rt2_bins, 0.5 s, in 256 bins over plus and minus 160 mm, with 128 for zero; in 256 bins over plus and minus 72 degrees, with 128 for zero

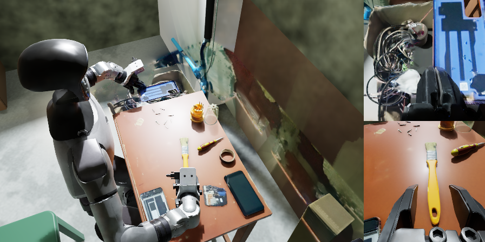R 241 -114 55, 28 85 -44, 95 -32 -2, 38. L 236 347 13, 69 -5 -72, -3 -100 3, 1. Camera 71 -520 913, 22 57 -79, 93 -36 0

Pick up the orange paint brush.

0 128 128 128 128 128 128 135 128 128 105 128 127 128 255
